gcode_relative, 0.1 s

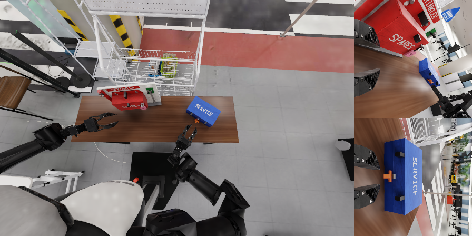R 377 -363 101, 78 -51 -37, -54 -84 1, 29. L 416 149 149, 39 -88 -26, -87 -26 -41, 43. Camera 240 -253 854, 26 0 -97, 2 -100 0

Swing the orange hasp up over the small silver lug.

T1 G91 G1 X10.6 Y-5.7 Z-6.4 A0.2 B0.0 C0.1 S30.5
T2 G91 G1 X0.0 Y0.0 Z0.0 A0.0 B0.0 C0.0 S42.9
